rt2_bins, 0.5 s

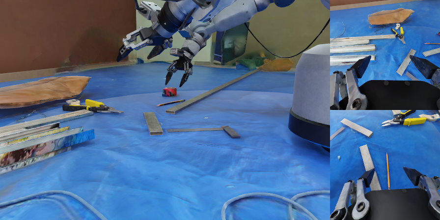R 531 -153 81, 18 55 -81, 95 -32 -1, 83. L 414 331 217, 78 -22 -58, -26 -96 1, 101. Camera -7 979 266, 44 -87 -23, -89 -45 0

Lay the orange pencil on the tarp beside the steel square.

0 129 129 125 126 129 129 48 128 128 128 128 128 128 0
